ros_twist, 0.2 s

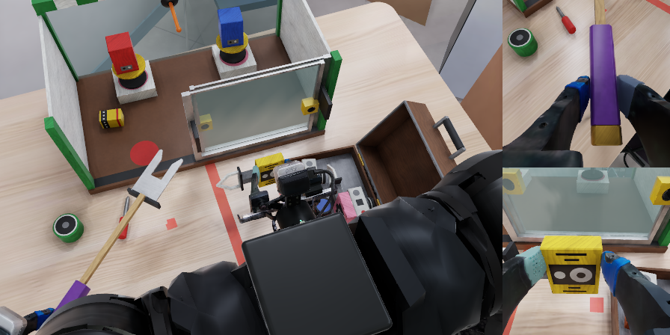R 293 -93 98, 97 -3 -24, -3 -100 0, 48. L 153 275 129, 58 -62 -53, -73 -68 -1, 20. Camera -51 66 787, 45 -16 -88, -34 -94 0

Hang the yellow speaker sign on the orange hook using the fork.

right_twist: {linear: {x: -0.046, y: 0.009, z: -0.024}, angular: {x: -0.09, y: -0.40, z: -0.16}}
right_gripper: {position: 0.035}
left_twist: {linear: {x: 0.000, y: 0.000, z: 0.000}, angular: {x: 0.00, y: 0.00, z: 0.00}}
left_gripper: {position: 0.007}
